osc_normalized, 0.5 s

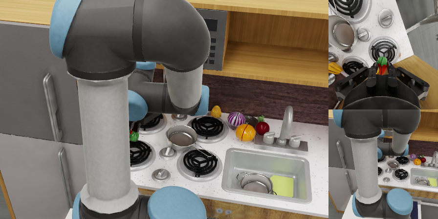R 403 217 83, 11 18 -98, -86 51 0, 28. Camera -555 -90 925, 78 17 -60, 21 -98 0

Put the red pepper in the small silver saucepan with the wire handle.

[-0.001, 0.002, 0.000, 0.000, 0.000, 0.000, 0.99]
